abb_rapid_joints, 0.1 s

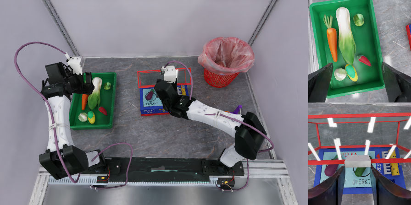R joints 53 91 69 -7 46 21, 344 -22 222, 93 7 -35, 7 -100 0, 40. L joints 19 72 76 -46 19 17, 326 363 258, 76 -10 -65, -13 -99 0, 80. Camera -159 7 949, 49 3 -87, 1 -100 -3
T_ROB_R: MoveAbsJ [53.4,91.0,69.3,-6.8,45.9,21.1], vmax, fine, tool0;
T_ROB_R: g_MoveTo 40.0;
T_ROB_L: MoveAbsJ [18.8,71.7,75.6,-46.5,18.6,17.2], vmax, fine, tool0;
T_ROB_L: g_MoveTo 80.5;

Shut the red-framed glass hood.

T_ROB_R: MoveAbsJ [57.8,88.1,58.9,-3.5,48.8,25.9], vmax, fine, tool0;
T_ROB_R: g_MoveTo 29.3;
T_ROB_L: g_MoveTo 80.6;
